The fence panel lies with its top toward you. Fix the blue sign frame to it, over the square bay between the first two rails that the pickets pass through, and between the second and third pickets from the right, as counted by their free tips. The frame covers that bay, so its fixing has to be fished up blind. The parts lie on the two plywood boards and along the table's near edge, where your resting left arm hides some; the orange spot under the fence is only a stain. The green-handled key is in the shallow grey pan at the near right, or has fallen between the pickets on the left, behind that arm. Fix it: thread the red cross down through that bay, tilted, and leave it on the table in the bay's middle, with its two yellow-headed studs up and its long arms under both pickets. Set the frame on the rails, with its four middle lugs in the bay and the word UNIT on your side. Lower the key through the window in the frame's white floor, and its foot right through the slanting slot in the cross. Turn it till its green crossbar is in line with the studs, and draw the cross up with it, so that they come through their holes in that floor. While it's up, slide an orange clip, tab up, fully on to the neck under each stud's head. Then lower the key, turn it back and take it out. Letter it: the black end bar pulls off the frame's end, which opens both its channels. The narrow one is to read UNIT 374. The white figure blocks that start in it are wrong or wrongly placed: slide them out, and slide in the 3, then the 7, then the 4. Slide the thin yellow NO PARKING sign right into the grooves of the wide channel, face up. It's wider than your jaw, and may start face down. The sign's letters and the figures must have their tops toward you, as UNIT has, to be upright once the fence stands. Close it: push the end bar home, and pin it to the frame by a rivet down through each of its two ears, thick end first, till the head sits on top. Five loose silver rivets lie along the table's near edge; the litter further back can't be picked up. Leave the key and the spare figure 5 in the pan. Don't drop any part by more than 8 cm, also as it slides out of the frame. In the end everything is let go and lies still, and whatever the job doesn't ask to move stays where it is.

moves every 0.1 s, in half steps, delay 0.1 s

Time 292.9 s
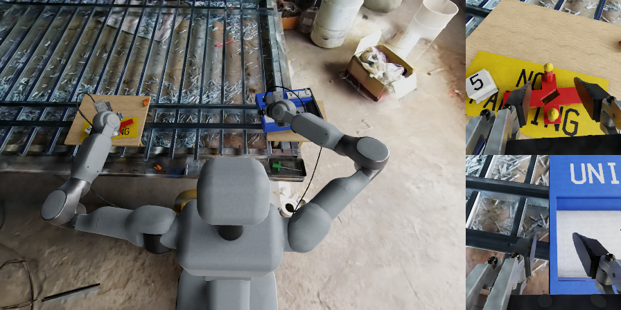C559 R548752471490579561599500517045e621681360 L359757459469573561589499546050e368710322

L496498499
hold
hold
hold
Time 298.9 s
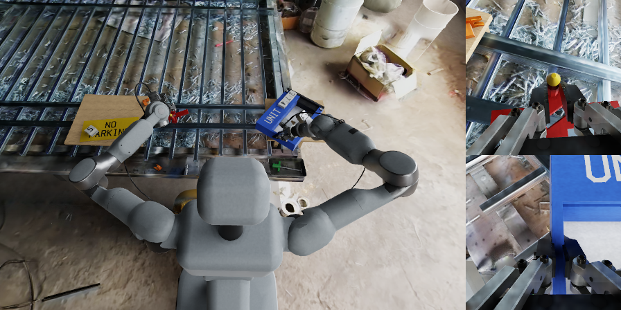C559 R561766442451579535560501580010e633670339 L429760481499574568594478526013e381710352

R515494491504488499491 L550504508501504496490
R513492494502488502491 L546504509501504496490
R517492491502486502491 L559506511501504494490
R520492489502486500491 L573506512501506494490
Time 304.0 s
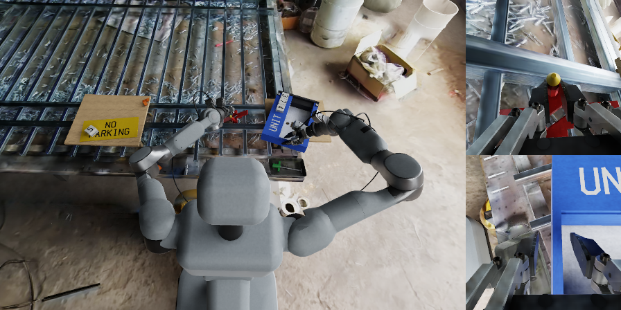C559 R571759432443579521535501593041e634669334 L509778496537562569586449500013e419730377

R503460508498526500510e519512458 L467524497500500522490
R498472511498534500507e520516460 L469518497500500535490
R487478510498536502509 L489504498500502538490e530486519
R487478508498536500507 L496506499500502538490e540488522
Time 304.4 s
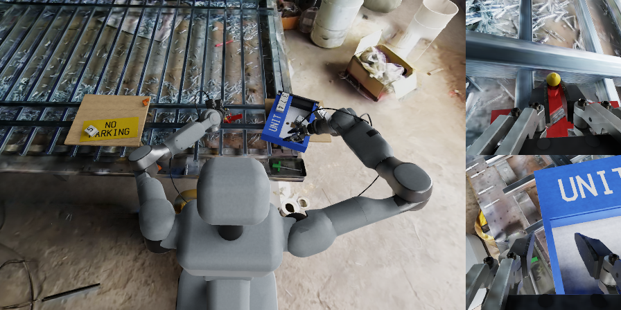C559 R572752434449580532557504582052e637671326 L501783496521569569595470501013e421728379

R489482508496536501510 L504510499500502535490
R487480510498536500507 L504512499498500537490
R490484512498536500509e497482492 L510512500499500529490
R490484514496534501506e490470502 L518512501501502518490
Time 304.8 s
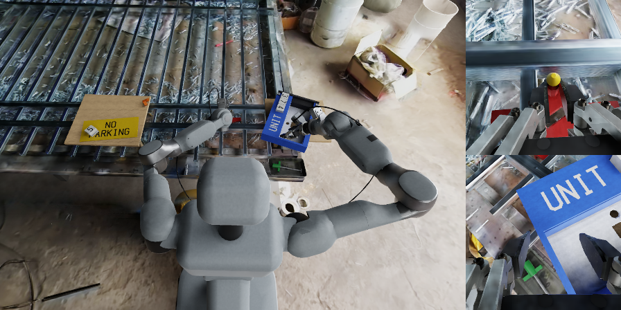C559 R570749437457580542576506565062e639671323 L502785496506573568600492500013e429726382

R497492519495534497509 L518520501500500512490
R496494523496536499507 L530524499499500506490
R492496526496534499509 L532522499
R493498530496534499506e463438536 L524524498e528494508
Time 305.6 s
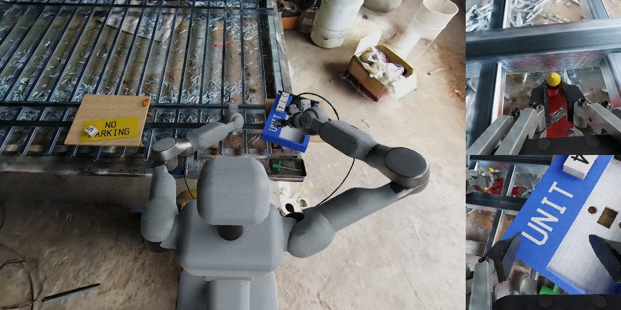C559 R567748449485584552599510513082e626654337 L509791496500573569600500500015e439725385

R503506552496534499509 L502504498498500500515
R501506555496534499506 L502504498498500500505
R504502534500520498500
R503502530500516498506e491518530
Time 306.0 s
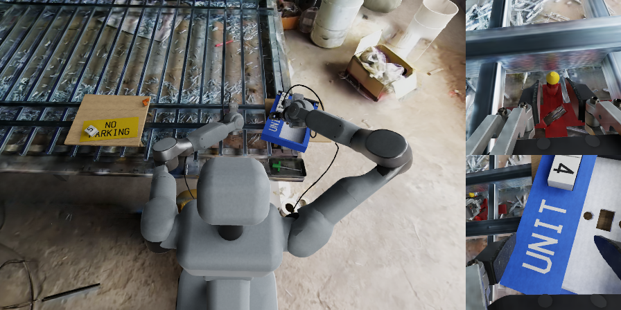C559 R566750457495585552599510492090e618650347 L509791496500573569600500500030e439725385

R506504534498524500505e492530538
R498504535498522500500
R499500520500512500500 Le499490504
R503498518500510500506e507532517 Le497488505
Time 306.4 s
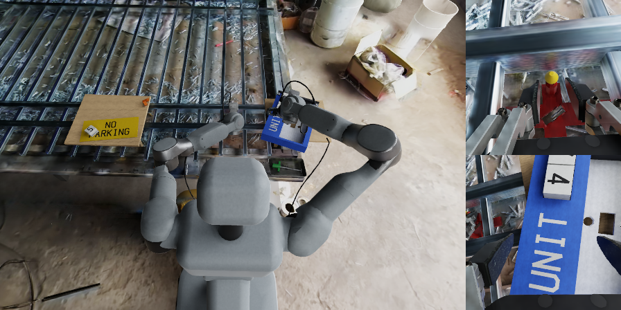C559 R566751463502586551597510479095e615654354 L510792495500573568600500500030e440725385

R507500519500512500506e511542520
R501500520500512502500
R503498518500512500500
R503498518500510498500e499534520
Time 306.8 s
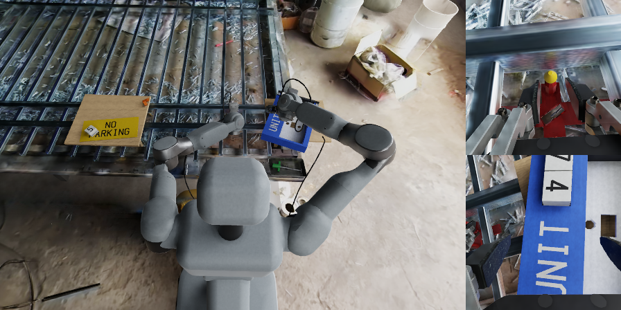C559 R566751466506586550595510470100e615660358 L510791495500573568600500500030e440723386

R503500518498510498500e506546521
R502502514498508502500
R502498510
R505496503
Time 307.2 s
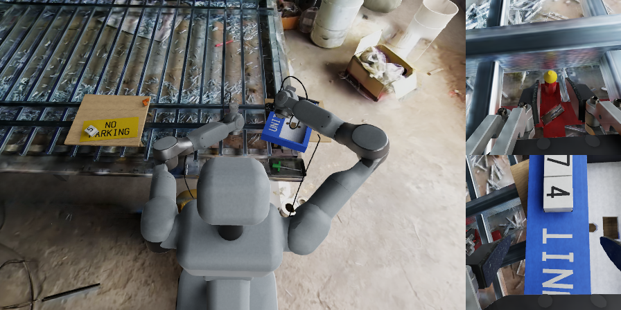C559 R565752468509587549594509466100e615664361 L510792495500573568600500500030e440723386

R504496501
R504496501
R504496501e504508501
R504496501e504508501
R504500501
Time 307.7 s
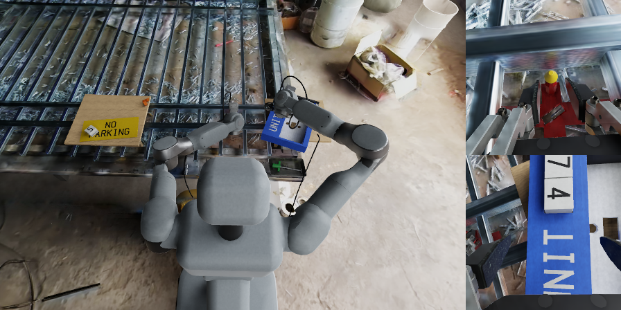C559 R565752468509587549593510466100e615665361 L510792495500573568600500500030e440723386

R506500501
R506498501
R506498501
R506498501
R504498501
hold
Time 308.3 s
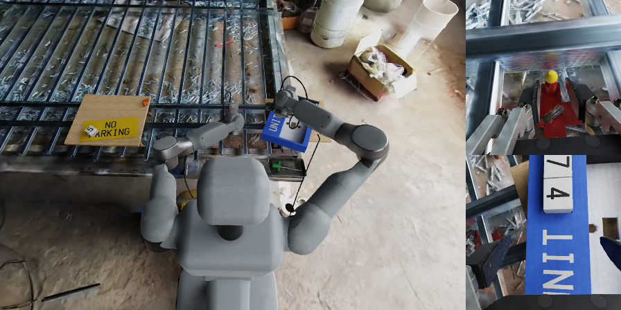C559 R566752468509587549593509466100e615665361 L510792495500573568600500500030e439723386

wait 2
R503508506498502498500 L499492496
R506516509495500497500 L498484490
R504534513493500493500e492540526 L503468479
R507544519492500491500e489556534 L506458473
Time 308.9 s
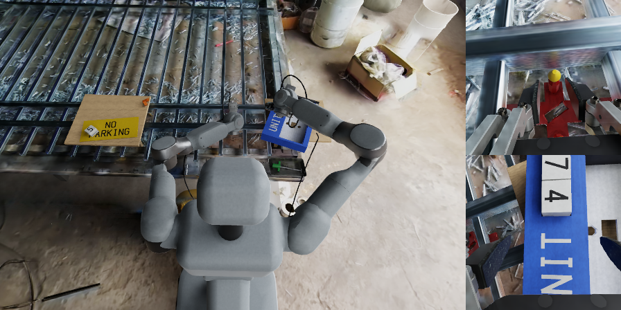C559 R568754471513587547593505465100e613667364 L508789493499573568600500501030e437722386

R501546516491500495500 L509444468
R501536516493500497500 L509436466
R502526514e495538517 L510442472
R502522510e504544510 L504440475
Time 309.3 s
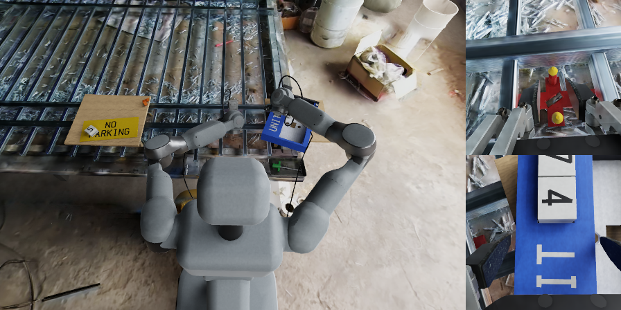C559 R568761474515589543594501465100e611674368 L509780488499573568600500501030e433720386

R501522504 L496436474
R501518506 L496432478502500500500
R501518508 L473450486504496499500
R499520508e499536508 L450466492506492501500
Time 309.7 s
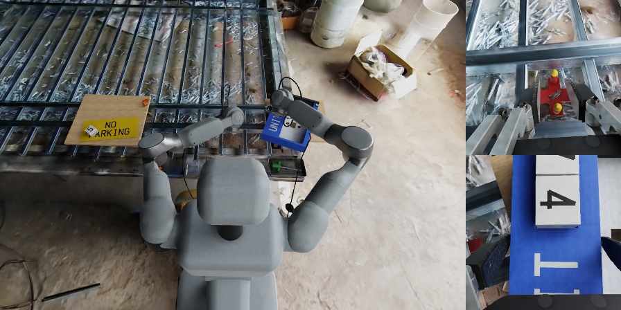C559 R569764475515589543593501465100e612680369 L506767483499573569600500502030e427716385

R499520504e501540508 L447480497504492501500
R498514500498500500460 L451488500504492501500e468484493
R500504500500500498460 L440494506504490501500e466486491
R496500501500500500460 L428498508505490503500
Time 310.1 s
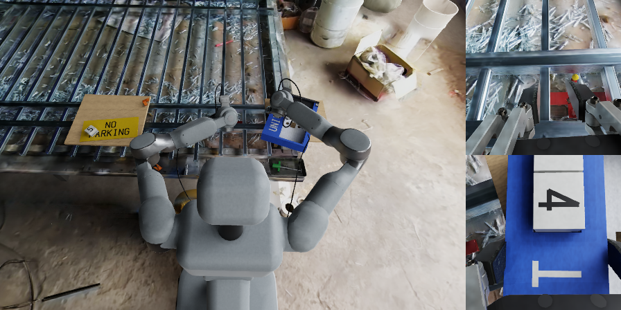C559 R570767476516589543594500465088e612684370 L495765484494571570600500509030e421714384

R496502501500500500460e502518502 L452498504503494504500
R496502501500500500460e502522502 L454502502503494504505
R496500501500500502460 L442502504504492501505
L426502504504488501500
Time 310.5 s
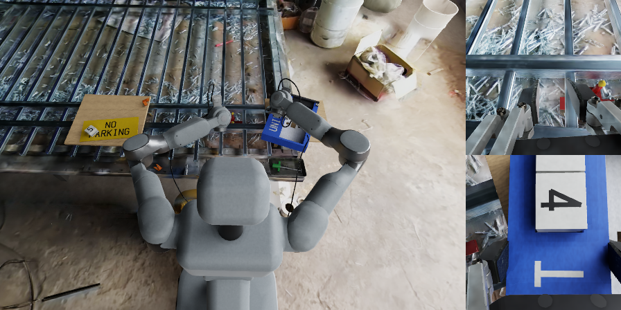C559 R570767476516589543594500465086e612687370 L483764485488569572599502515032e416714381

L454502502502492502500
L458500503505494503500
L442500506505492503500
Re502514500 L426504504504488501500
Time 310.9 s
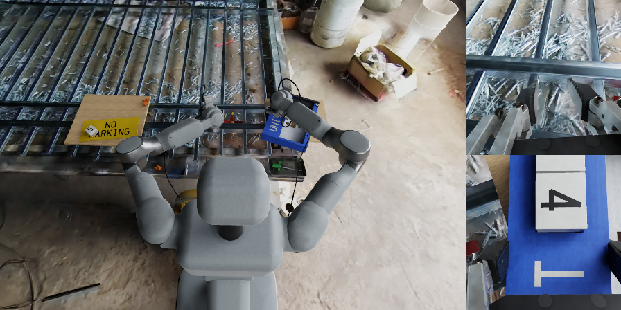C559 R570767476516589543594500465086e612687370 L469764487481566573597503522034e409714378

Re502516500 L452502502504492501500
L456502501504494501500
L444502505504492501500e475492486
L426502506505490503500e471492483
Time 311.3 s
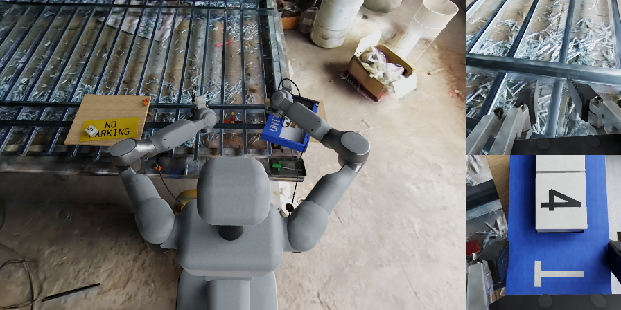C559 R569767476516589543594500465086e613689370 L459764488477564574596503528034e405714375

L452500504503494504500
L452500504504492501505
L440500506506492501505
L424502506505490503500
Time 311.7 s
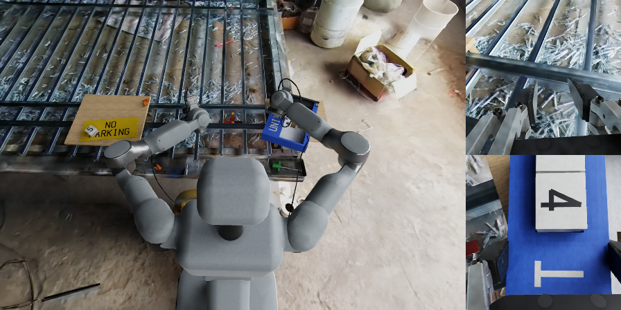C559 R569767476516589543594500465086e613689370 L447764489472561574594503534037e401713372

L450504502503492504500
L454504504504492501500
L438504506504492501500
L422502507505488503500
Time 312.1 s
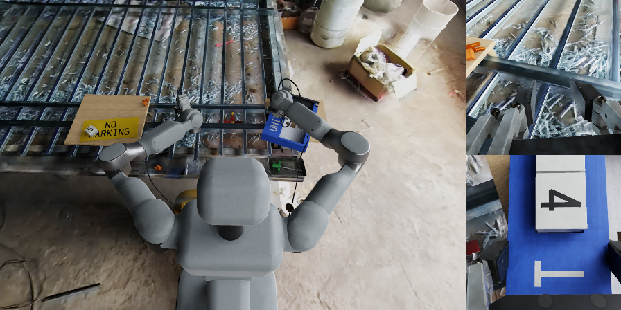C559 R569767476516589543594500465086e613689370 L435764490467558574592503539039e397713369

L448502503505492503500
L452504502504494501500
Re500512500 L438504504504492501500
Re500512500 L424502506507488503500
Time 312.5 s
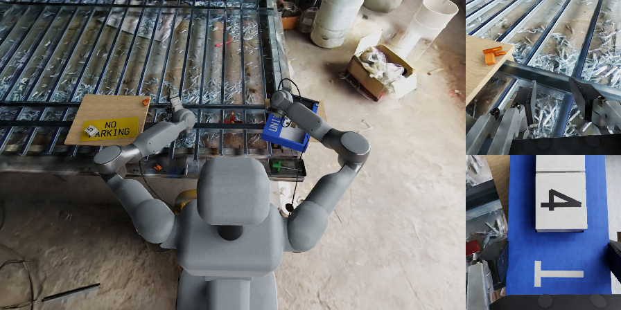C559 R569767476516589543594500465086e613689370 L423764491461555574589502545039e393713366

L450502504505492503500
L450504504502494502505
L438502506504492501505
L424502504507488503500e489516484
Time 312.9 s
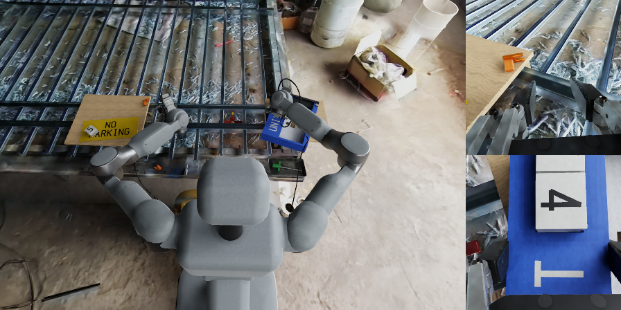C559 R569767476516589543594501465086e613690370 L409763493455551573586501551043e391713364

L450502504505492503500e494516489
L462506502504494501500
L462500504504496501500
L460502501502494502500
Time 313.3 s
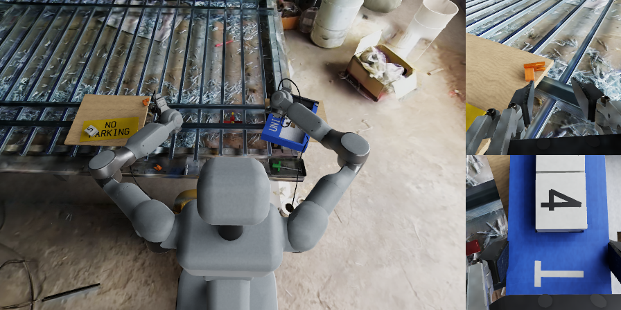C559 R569767476516589543594501465086e613690370 L401764494452548573584501555043e390715362

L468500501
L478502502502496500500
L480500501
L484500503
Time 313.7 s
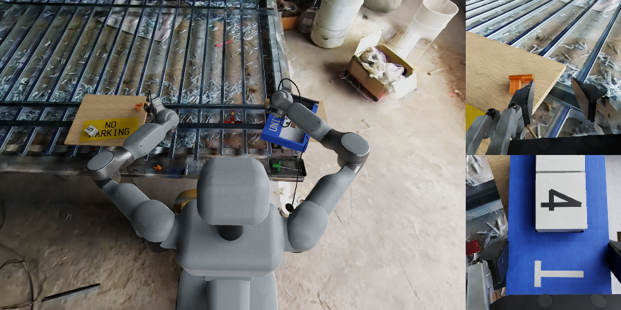C559 R569767476516589543594501465086e613690370 L395764494449547572582500558043e389715361

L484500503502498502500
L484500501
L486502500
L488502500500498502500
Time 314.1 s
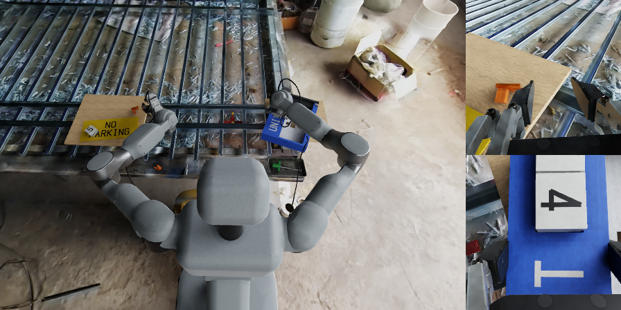C559 R569767476516589543594501465086e613690370 L392763495448546572581500558043e388715360

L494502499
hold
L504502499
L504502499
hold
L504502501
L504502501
